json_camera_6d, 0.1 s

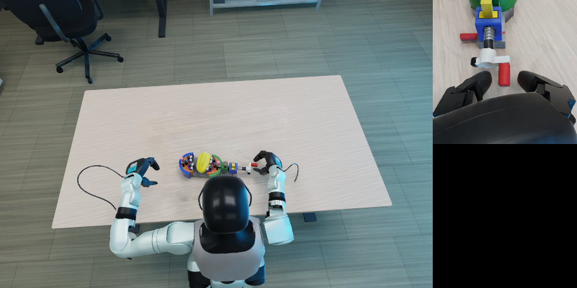R 180 95 1141, -71 26 65, 12 -87 47, 33, tips -12 62 127, -12 103 125, -47 42 56. L -244 127 995, 51 41 75, 2 -88 47, 47, tips 13 52 127, 14 108 132, 46 40 54. Camera 1105, -2 -47 -88
{"right": {"position": [0.180, 0.095, 1.141], "rotation": [-0.692, -0.415, -0.590, 0.121, -0.873, 0.472], "gripper": 0.033, "thumb": [-0.012, 0.062, 0.127], "index": [-0.012, 0.103, 0.125], "middle": [-0.047, 0.042, 0.056]}, "left": {"position": [-0.244, 0.127, 0.995], "rotation": [-0.858, 0.226, 0.461, 0.021, -0.882, 0.471], "gripper": 0.047, "thumb": [0.013, 0.052, 0.127], "index": [0.014, 0.108, 0.132], "middle": [0.046, 0.040, 0.054]}}

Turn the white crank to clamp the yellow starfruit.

{"right": {"position": [0.175, 0.097, 1.143], "rotation": [-0.691, -0.415, -0.591, 0.120, -0.873, 0.473], "gripper": 0.000, "thumb": [-0.011, 0.067, 0.125], "index": [-0.010, 0.098, 0.124], "middle": [-0.047, 0.042, 0.055]}, "left": {"position": [-0.244, 0.127, 0.995], "rotation": [-0.858, 0.226, 0.462, 0.021, -0.882, 0.471], "gripper": 0.053, "thumb": [0.013, 0.052, 0.127], "index": [0.014, 0.107, 0.132], "middle": [0.046, 0.040, 0.054]}}
